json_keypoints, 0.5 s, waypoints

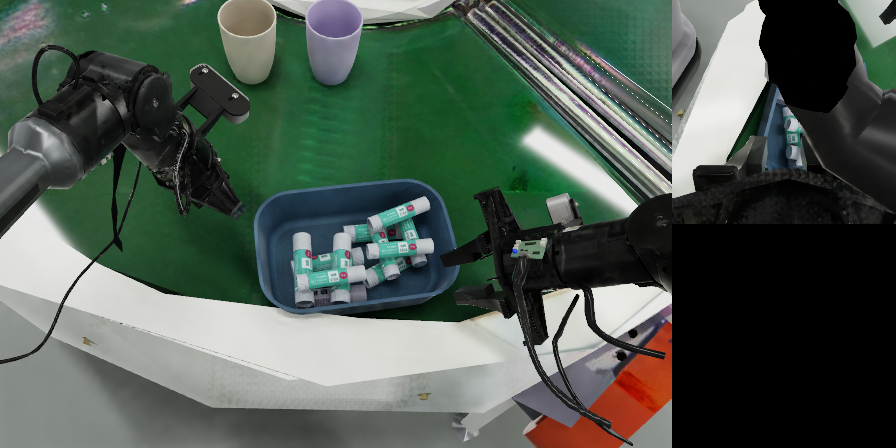R 257 -175 135, 20 62 -76, 81 33 48, 28. L 377 106 121, 18 -17 -97, 70 72 0, 27. Camera 3 2 730, 47 -7 -88, -3 -100 6
{"right": {"points": [233.4, -248.5, 226.8, 238.0, -182.6, 123.8, 277.0, -166.6, 147.0]}, "left": {"points": [355.0, 126.5, 236.7, 393.1, 122.8, 120.6, 360.1, 89.0, 120.4]}}

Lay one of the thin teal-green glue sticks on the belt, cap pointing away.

{"right": {"points": [233.1, -248.8, 227.6, 238.1, -182.7, 124.8, 276.3, -167.1, 147.6]}, "left": {"points": [348.0, 126.2, 248.4, 386.2, 121.0, 132.3, 353.3, 87.6, 132.5]}}
